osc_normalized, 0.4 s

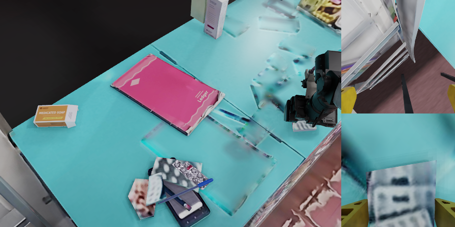R 552 -432 19, 35 -11 -93, -23 -97 2, 63. L 273 351 307, 43 -1 -90, -1 -100 1, 94. Camera 68 -33 698, 61 -4 -79, -7 -100 0

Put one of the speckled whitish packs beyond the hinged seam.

[-0.002, 0.001, -0.031, 0.000, 0.009, -0.007, -0.19, 0.000, 0.000, 0.000, 0.000, 0.000, 0.000, -1.00]
